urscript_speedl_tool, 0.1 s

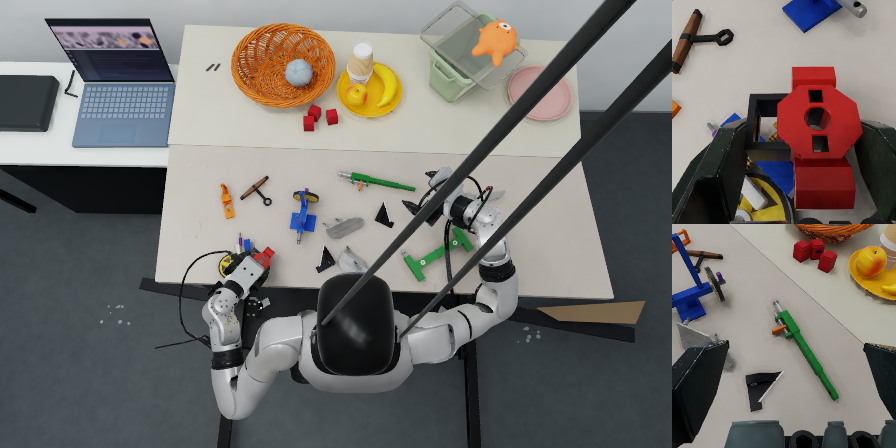R 187 853 361, -65 49 58, 65 -3 76, 82. L -184 998 231, 36 56 75, 76 29 -59, 55. Camera 1046, 1 95 31, 100 -1 0

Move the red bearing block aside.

speedl(in_tool([0.000, 0.000, 0.000, 0.00, 0.00, 0.00]), a=5) # right
rq_move(0) # right
speedl(in_tool([-0.083, -0.206, -0.073, 0.48, -0.02, -0.78]), a=5) # left
rq_move(210) # left
